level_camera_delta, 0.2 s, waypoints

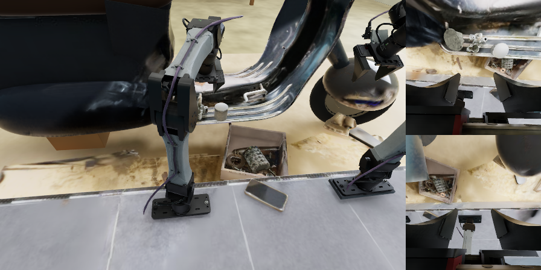R 609 355 676, -5 89 45, 99 0 11, 87. L -2 398 653, -14 86 50, 98 4 21, 87. Camera 593, 0 70 72, 100 0 0

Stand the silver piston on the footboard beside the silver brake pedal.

L550510550516472503500
